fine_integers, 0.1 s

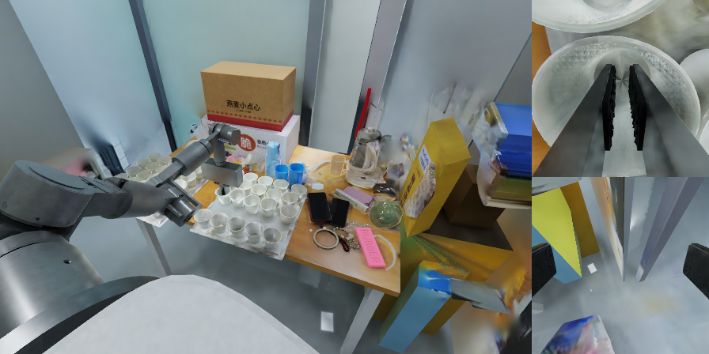R 617 -426 -32, 74 1 -68, 0 -100 -1, 94. L 559 695 28, 0 0 -100, 29 -96 0, 9. Base. Head 40 37. Camera 44 38 758, 61 51 -61, 63 -77 -1
61713,-42568,-3212,-28688,90,-12574,9400,55927,69547,2847,31058,4574,-36,870,0,0,0,6927,6523

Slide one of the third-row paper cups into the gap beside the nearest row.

61712,-42577,-3210,-28682,104,-12559,9400,54736,69165,2836,31104,4482,-46,721,7,3,-5,6923,6524
